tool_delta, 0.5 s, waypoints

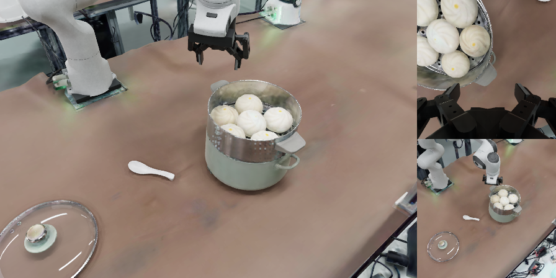R 31 428 677, 4 97 23, -97 -1 23, 85. Camera 718, 1 72 69, 100 -1 0

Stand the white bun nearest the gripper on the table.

R489420530494487475500
